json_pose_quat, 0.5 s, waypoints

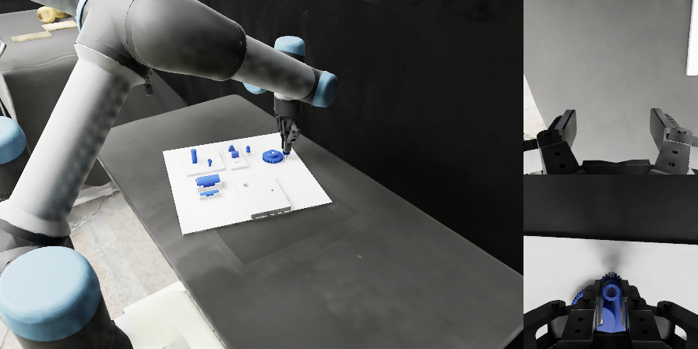R 678 73 56, 0 0 -100, -27 -96 0, 14. L 430 446 169, 1 0 -100, -31 -95 0, 60. Camera 19 -702 660, 49 66 -57, 81 -59 0
{"right": {"position": [0.678, 0.073, 0.056], "rotation": [0.000, -0.991, 0.136, -0.001], "gripper": 0.014}, "left": {"position": [0.430, 0.446, 0.169], "rotation": [0.001, 0.987, -0.159, 0.005], "gripper": 0.060}}

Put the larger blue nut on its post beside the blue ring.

{"right": {"position": [0.678, 0.072, 0.049], "rotation": [0.000, -0.991, 0.136, 0.000], "gripper": 0.000}, "left": {"position": [0.430, 0.447, 0.169]}}
